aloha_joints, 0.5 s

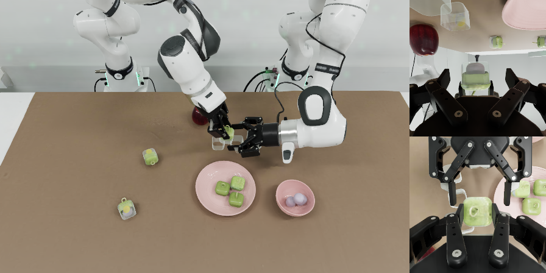R joints 7 9 32 -120 23 148 -55, 482 39 147, 10 47 -88, 97 -22 -1, 45. L joints -2 17 -17 -120 -73 110 -45, 488 51 121, -21 -91 -37, 97 -23 2, 88. Camera 1042 -65 880, -59 3 -81, 3 100 2
[-0.043, 0.299, -0.295, -2.099, -1.266, 1.926, -0.794, 1.00, 0.121, 0.160, 0.561, -2.093, 0.407, 2.583, -0.968, 0.52]

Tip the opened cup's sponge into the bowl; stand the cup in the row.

[-0.052, 0.319, -0.294, -2.080, -1.232, 1.940, -0.825, 1.00, 0.137, 0.169, 0.551, -2.082, 0.363, 2.599, -0.918, 0.23]
